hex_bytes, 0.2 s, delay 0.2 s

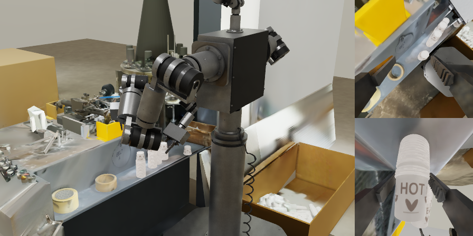R -73 885 1915, -60 66 -45, 64 6 -77, 47. L -230 661 1677, -4 89 46, 100 0 8, 56. Camera 939, 0 34 94, 100 0 0

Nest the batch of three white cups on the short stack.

8067FD802800800800343800800800800800800486
